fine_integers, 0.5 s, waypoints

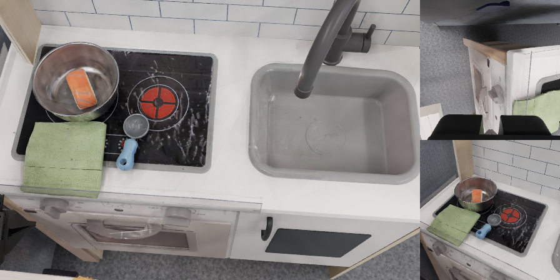R 208 112 91, 36 0 -93, 93 -5 36, 0. Camera 84 -128 675, 40 3 -91, 7 -100 0
20809,11201,9065,20710,19741,3801,0

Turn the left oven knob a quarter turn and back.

23261,12803,6402,19996,19871,4834,0
